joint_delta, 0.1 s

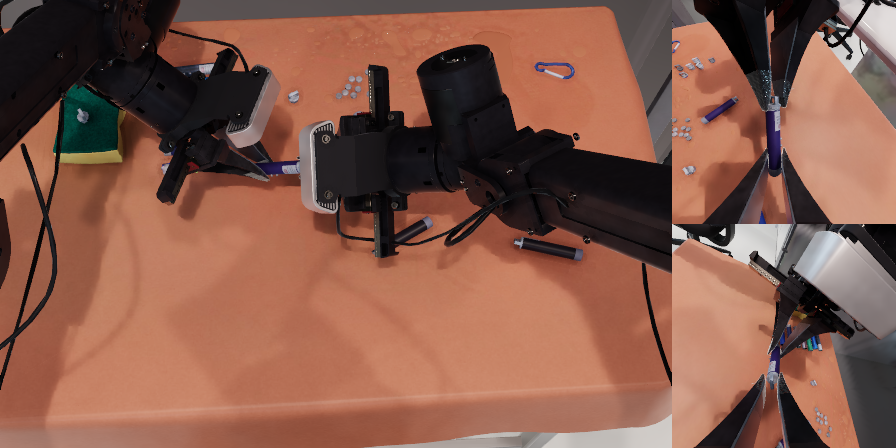R joints 28 105 58 9 -36 -60, 369 -6 109, 28 80 -54, 89 0 46, 11. L joints -17 133 108 -64 46 91, 387 53 81, -26 -68 -69, -94 34 2, 12. Camera -31 -9 850, 42 -2 -91, -4 -100 0

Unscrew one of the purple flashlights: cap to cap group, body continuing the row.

R481468490458489474489 L501501500498495499488
